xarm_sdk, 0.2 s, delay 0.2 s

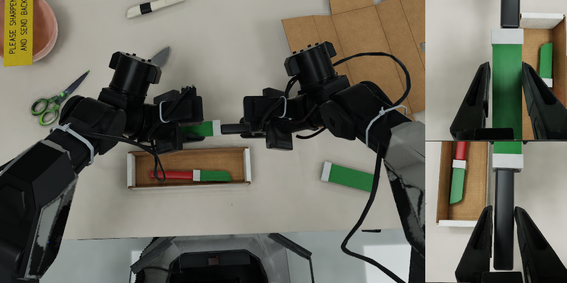R 374 -70 117, 2 70 -72, 100 -2 0, 18. L 379 22 114, -1 -70 -71, -100 0 1, 29. Camera 202 5 909, 19 -1 -98, -7 -100 0
right.set_servo_cartesian([374.1, -69.7, 117.1, 179.9, -44.3, 88.7])
right.set_gripper_position(143)
left.set_servo_cartesian([379.4, 21.8, 114.2, 179.3, -44.6, -89.4])
left.set_gripper_position(235)

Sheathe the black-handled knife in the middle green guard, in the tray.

right.set_servo_cartesian([372.0, -66.4, 117.3, 179.8, -44.9, 89.5])
right.set_gripper_position(0)
left.set_servo_cartesian([378.0, 17.6, 116.5, 179.2, -44.6, -89.4])
left.set_gripper_position(369)
